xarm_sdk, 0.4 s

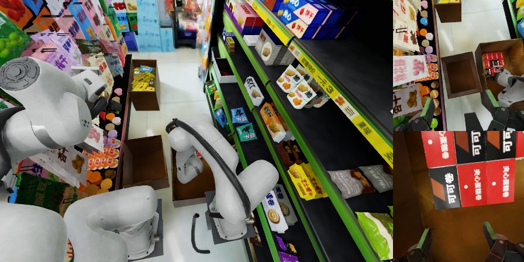R 360 -56 -975, 11 0 -99, -3 -100 0, 88. L 350 275 -231, 49 -1 -87, -1 -100 0, 88. Camera -98 19 259, 54 -15 -83, -16 -99 7
right.set_servo_cartesian([360.2, -55.8, -975.4, -179.7, -6.2, -1.6])
right.set_gripper_position(850)
left.set_servo_cartesian([349.6, 275.1, -230.8, 179.7, -29.3, -0.4])
left.set_gripper_position(850)

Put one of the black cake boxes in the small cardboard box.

right.set_servo_cartesian([364.0, -47.1, -1027.1, -179.8, -6.3, -1.8])
